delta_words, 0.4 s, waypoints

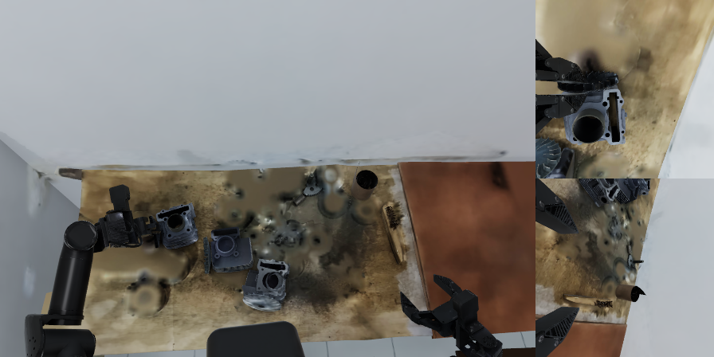R 404 1090 225, -34 57 75, 90 -1 43, 103. L -378 1225 423, 12 95 30, 96 -19 22, 16. Camera 1327, 0 89 45, 100 0 0

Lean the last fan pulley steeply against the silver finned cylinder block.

L right 2 down 2 tipaway 0 open 17
